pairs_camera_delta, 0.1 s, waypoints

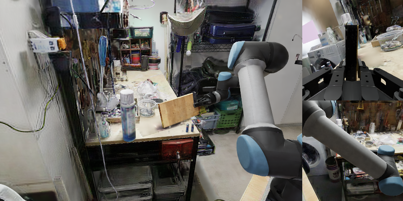R 264 24 1056, -85 24 -47, -49 -5 87, 18. Camera 560, -1 -90 -44

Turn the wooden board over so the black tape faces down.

position x=+2 y=-1 z=+0 rotation rx=+16.7 ry=-4.1 rz=+9.4 grip=-18
